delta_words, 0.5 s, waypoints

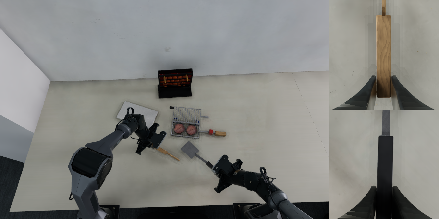R 219 857 131, -30 92 25, 70 3 71, 16. L -76 875 266, 25 96 -13, -51 1 -86, 15. Camera 915, -2 89 46, 100 2 0

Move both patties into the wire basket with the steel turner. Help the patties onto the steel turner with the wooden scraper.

R right 1 down 30 away 3 tipaway 2 tipright 2 open 23 L left 1 down 20 near 2 tipnear 1 ccw 1 open 22
